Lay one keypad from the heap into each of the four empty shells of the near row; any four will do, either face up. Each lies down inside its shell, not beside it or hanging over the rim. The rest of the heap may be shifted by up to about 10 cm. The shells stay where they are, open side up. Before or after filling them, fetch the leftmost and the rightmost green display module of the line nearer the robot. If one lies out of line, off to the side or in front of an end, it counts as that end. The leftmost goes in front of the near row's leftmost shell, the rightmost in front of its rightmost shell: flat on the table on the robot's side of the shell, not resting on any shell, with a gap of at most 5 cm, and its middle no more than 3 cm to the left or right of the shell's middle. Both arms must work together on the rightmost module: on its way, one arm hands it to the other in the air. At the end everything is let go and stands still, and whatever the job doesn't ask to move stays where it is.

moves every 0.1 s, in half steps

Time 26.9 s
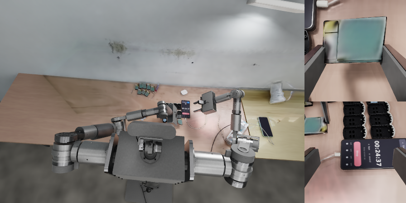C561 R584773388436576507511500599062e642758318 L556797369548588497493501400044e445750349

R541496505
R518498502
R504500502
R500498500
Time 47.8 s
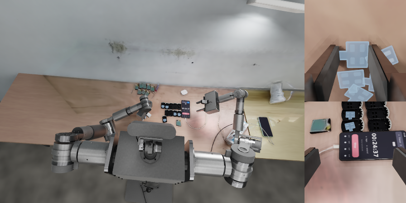C561 R588772389436576507512500599062e644757318 L489806382500600501447500415023e424760349

L502500498500500500495
L500502498500500500495
L500502500500500500505
L502496500
L504488500
L513490509
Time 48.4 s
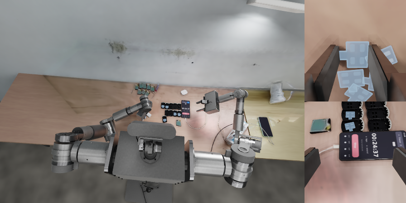C561 R588772389436576507512500599062e644757318 L489806382499600501447500415023e425760349

L519496516
L522500518
L521502516
L513500511
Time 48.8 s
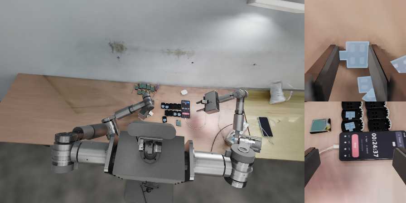C561 R588772389436576507512500599062e644757318 L493806386499600501447500415023e428757351

L506500505
L502502502500500500514
L500502500500500500508
L500504500
